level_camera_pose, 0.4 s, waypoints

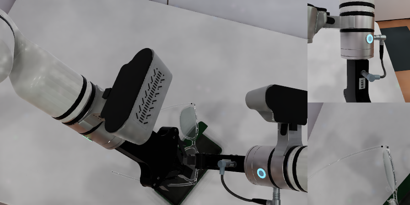R 72 634 178, -55 79 27, 83 54 12, 4. L 46 546 135, 65 72 -22, -36 5 -93, 0. Camera 785, 0 91 41, 100 0 0
R518659295445579527583554512004 L512636284565572478464505407000

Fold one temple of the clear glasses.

R525660290443579522580560493000 L514642277576562479473500404000
